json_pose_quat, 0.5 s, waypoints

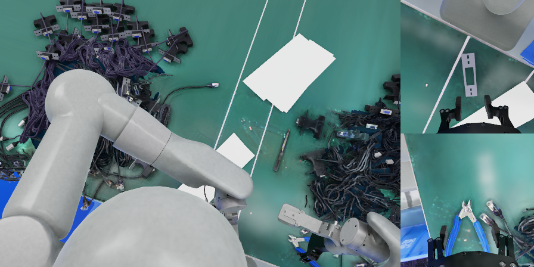R 239 -268 50, 1 20 -98, 99 -12 -2, 69. L 247 -32 45, 0 -1 -100, -47 88 -1, 37. Camera 73 -26 1044, 34 12 -93, 32 -95 0
{"right": {"position": [0.239, -0.268, 0.050], "rotation": [0.074, -0.744, -0.661, -0.071], "gripper": 0.069}, "left": {"position": [0.247, -0.032, 0.045], "rotation": [0.004, 0.240, -0.971, 0.005], "gripper": 0.037}}

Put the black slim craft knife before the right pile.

{"right": {"position": [0.274, -0.251, 0.059], "rotation": [0.059, -0.809, -0.579, -0.080], "gripper": 0.063}, "left": {"position": [0.288, -0.003, 0.083], "rotation": [0.004, 0.217, -0.976, 0.005], "gripper": 0.045}}
